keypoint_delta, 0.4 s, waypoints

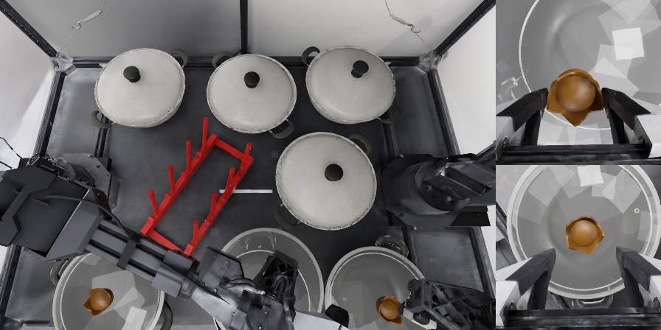R 299 490 -137, -16 95 -28, -88 -1 47, 56. L 44 544 -99, 9 100 -4, -46 0 -89, 50. Camera 691, 0 96 28, 100 0 0

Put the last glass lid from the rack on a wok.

R500500501504500498497500502 L496502486510499518492499482
